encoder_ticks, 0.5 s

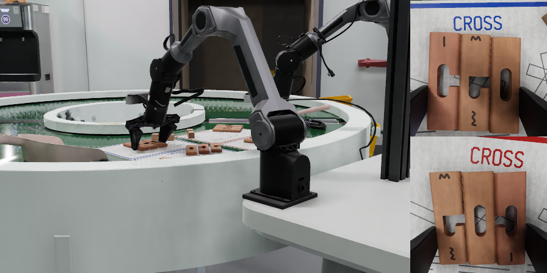R joints 42 112 -68 -6 41 34, 309 -55 18, 20 6 -98, 18 -98 -2, 86. L joints -8 124 -86 2 34 -6, 499 235 16, 41 -4 -91, -5 -100 1, 86. Camera -602 1057 288, 72 -67 -18, -69 -73 -1
2522,3324,1272,1985,2517,2437,86,1960,3455,1066,2074,2431,1978,86

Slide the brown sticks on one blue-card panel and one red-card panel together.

2530,3310,1304,1949,2513,2535,83,1926,3447,1087,2146,2421,1855,82
